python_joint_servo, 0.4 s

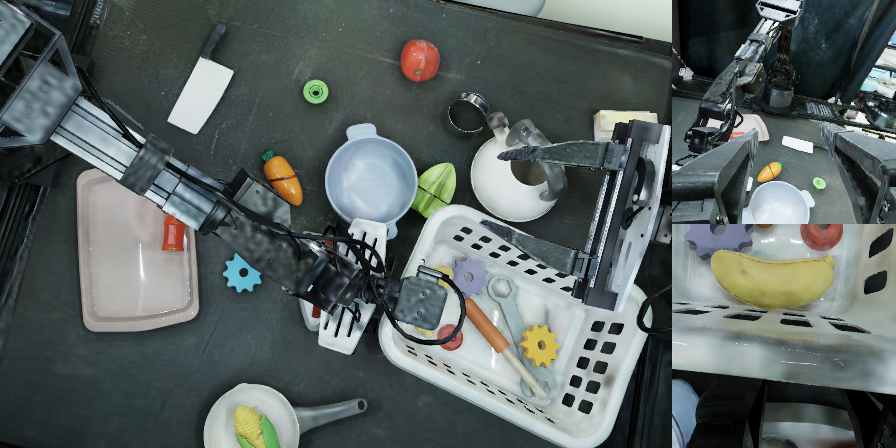R joints -17 31 0 13 32 -22, 132 72 24, 1 46 -89, 100 -6 -2, 40. L joints 17 -40 62 40 -28 -52, 40 129 301, 0 -100 1, -96 0 27, 49. Camera 171 14 753, -16 -3 -99, -23 97 1
right.servo_j([-0.303, 0.547, -0.005, 0.231, 0.562, -0.385])
right.gripper.move(0.040)
left.servo_j([0.304, -0.704, 1.079, 0.692, -0.485, -0.899])
left.gripper.move(0.049)

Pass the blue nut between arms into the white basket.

right.servo_j([-0.288, 0.570, -0.021, 0.235, 0.555, -0.392])
right.gripper.move(0.038)
left.gripper.move(0.050)
